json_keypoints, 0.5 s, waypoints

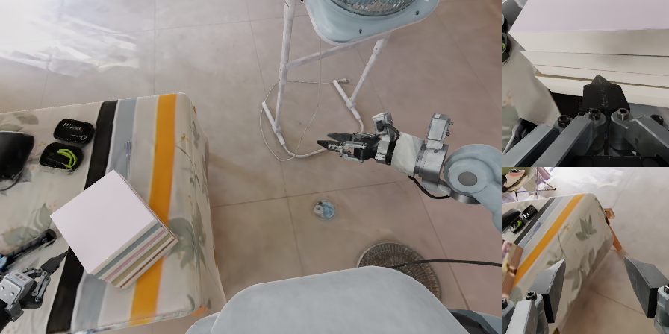R 428 -185 206, 58 69 -43, 52 -72 -45, 54. L 256 465 118, 74 -38 -56, -60 -75 -28, 0. Camera 105 47 788, 42 -6 -90, -14 -99 0
{"right": {"points": [358.0, -267.9, 257.8, 408.7, -158.6, 222.5, 447.3, -212.1, 189.4]}, "left": {"points": [167.3, 510.5, 186.1, 249.6, 457.9, 115.6, 261.6, 473.0, 121.2]}}

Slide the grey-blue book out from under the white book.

{"right": {"points": [363.9, -252.9, 251.9, 412.0, -142.5, 217.1, 450.3, -194.1, 182.6]}, "left": {"points": [172.1, 501.1, 174.8, 254.0, 447.5, 104.6, 266.1, 462.4, 110.2]}}
